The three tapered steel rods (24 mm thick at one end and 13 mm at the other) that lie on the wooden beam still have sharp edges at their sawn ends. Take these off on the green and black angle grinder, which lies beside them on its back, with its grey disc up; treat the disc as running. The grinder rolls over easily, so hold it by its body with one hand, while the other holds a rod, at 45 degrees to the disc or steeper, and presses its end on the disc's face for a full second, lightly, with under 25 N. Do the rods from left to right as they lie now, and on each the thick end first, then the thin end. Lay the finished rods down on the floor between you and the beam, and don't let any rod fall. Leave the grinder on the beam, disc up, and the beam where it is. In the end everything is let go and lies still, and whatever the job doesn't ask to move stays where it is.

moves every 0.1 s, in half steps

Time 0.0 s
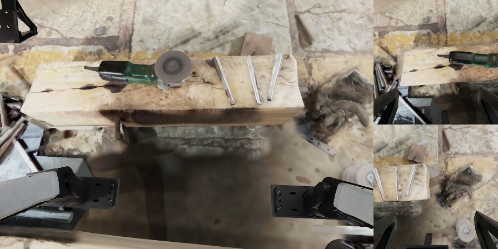C574 R594584313501589546600500497098 L416587322502589546600500496099

R492506503498498499460 L503502503500504500500
R483514504497498500460 L507504504503510500500
R465532509493496499469 L515512510503520500500
R447544515490494499490 L524516515506532500500
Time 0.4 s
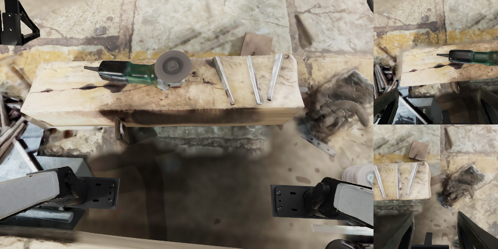C574 R590587313500590544600500501053 L416589323504589545600500492099

R438550520491496498495 L530512521510540498500
R439550521491498498500 L533510523513544498500
R449546522494502498500 L533506523514542499500
R451548523493502499500 L534508525515544498500
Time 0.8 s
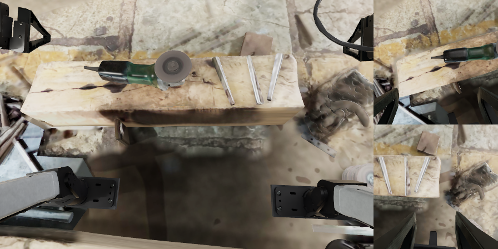C574 R579596316497592538600500507050 L420592325512588545597500474099

R446550525491502498500 L536508523515544498500
R448548523491500498500 L534506522514542496500
R445550523491500498500 L536506523514544496500
R443552522491500498500 L537508524514546496500
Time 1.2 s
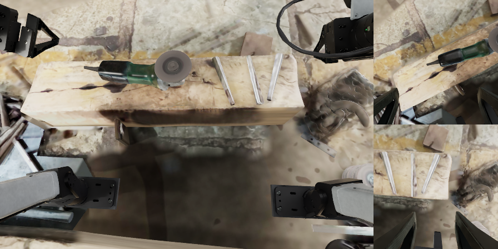C574 R569604319497594533599499511050 L424594327521586546590501456099

R447548520491500498500 L536514523511544496500
R445552521491500498500 L536516523511544496500
R443552522491500498500 L538514523511546496500
R446550519491498498500 L538512520511544496500
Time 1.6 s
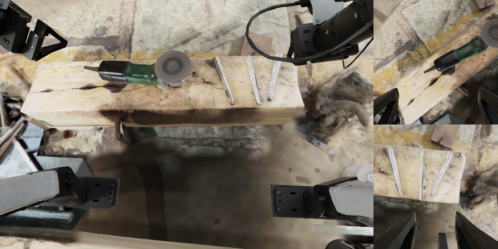C574 R559612322496596527599500515050 L427597330530585544580503440099

R443552519491498498500 L540512521511546496500
R442554518490498496500 L541514520512546495500
R444552518490498496500 L539514519511544494500
R442554518490496496500 L539514519511546494500
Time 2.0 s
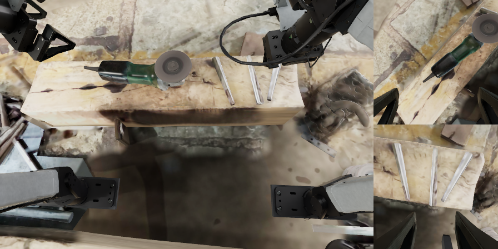C574 R549621324497598521598499519050 L431600333538583540567505426099

R441550522491496498500 L541514517511546494500
R441540522494496498500 L539512516510544495500
R438538525494496500500 L539508516511544494500
R435538526494496500500 L541508517512546495500
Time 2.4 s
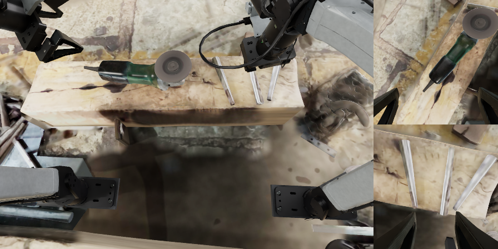C574 R540630327498599515597499523050 L436604335546583533551506414099

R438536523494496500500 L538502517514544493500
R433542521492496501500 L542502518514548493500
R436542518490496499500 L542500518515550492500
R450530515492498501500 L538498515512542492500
